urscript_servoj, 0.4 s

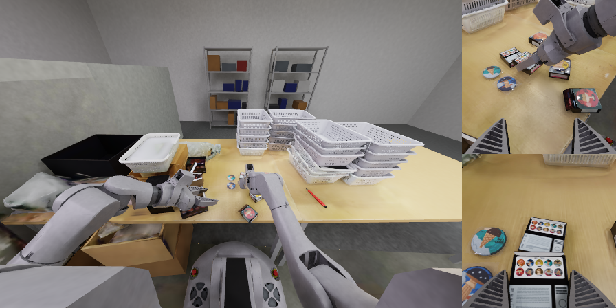R joints -63 7 -16 -103 14 -65 -25, 492 -66 41, 70 4 -71, 6 -100 1, 71. L joints 93 40 -14 -148 -22 65 -38, 276 123 168, 51 -57 -64, -75 -67 0, 77. Base. Camera -116 24 652, 84 0 -54, 1 -100 0
servoj([-1.0913, 0.1206, -0.2737, -1.7972, 0.2379, -1.1425, -0.4369]) # right
rq_move(103) # right
servoj([1.6304, 0.6937, -0.2475, -2.5909, -0.3922, 1.1260, -0.6690]) # left
rq_move(92) # left
set_base([0.000, 0.000, 0.0000])

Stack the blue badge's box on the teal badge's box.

servoj([-1.0746, 0.1012, -0.2756, -1.8255, 0.3175, -1.1720, -0.4986]) # right
rq_move(111) # right
rq_move(89) # left
